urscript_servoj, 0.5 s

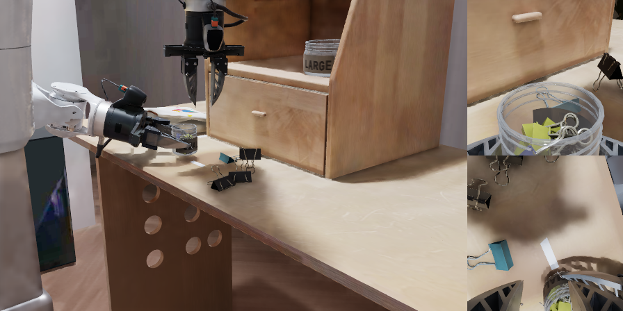R joints 33 -90 -55 -93 -59 -42 -11, 382 5 126, 0 1 -100, -92 39 0, 29. L joints 112 -74 -85 -99 -4 -3 -36, 381 73 35, 69 -68 -26, -70 -71 0, 50. Camera -197 -792 323, 61 74 -29, 77 -64 -1
servoj([0.5781, -1.5786, -0.9605, -1.6307, -1.0343, -0.7386, -0.1958]) # right
rq_move(169) # right
servoj([1.9605, -1.2948, -1.4800, -1.7327, -0.0734, -0.0560, -0.6259]) # left
rq_move(111) # left

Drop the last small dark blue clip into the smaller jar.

servoj([0.6474, -1.4784, -1.0413, -1.7367, -0.9697, -0.7006, -0.1438]) # right
rq_move(167) # right
rq_move(229) # left
